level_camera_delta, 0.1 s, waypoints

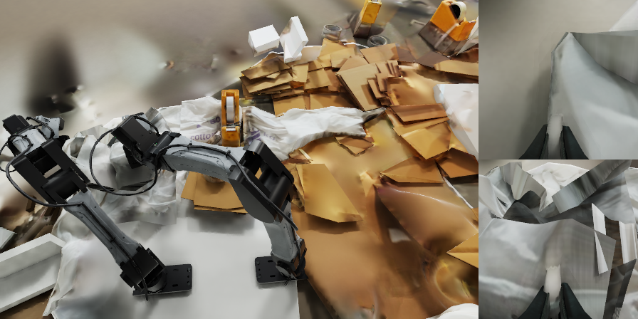R -295 655 491, -47 65 60, 85 13 51, 9. L -626 797 606, -6 80 60, 99 -3 14, 9. Camera 838, -1 82 57, 100 1 0

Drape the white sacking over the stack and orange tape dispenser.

R483530496488495501491 L466499484499491505491
